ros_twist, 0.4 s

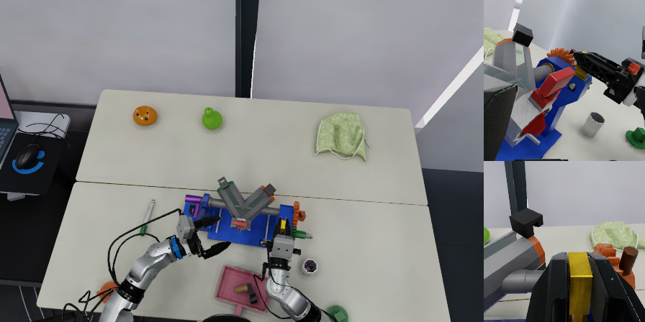R 346 -114 193, 99 -11 0, -11 -99 0, 12. L 305 46 211, 42 -91 3, -85 -38 36, 81. Camera 39 -18 1109, 47 3 -88, 6 -100 0

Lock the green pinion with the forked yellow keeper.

right_twist: {linear: {x: -0.002, y: 0.000, z: -0.026}, angular: {x: 0.00, y: 0.00, z: 0.00}}
right_gripper: {position: 0.000}
left_twist: {linear: {x: 0.000, y: 0.000, z: 0.000}, angular: {x: 0.00, y: 0.00, z: 0.00}}
left_gripper: {position: 0.082}
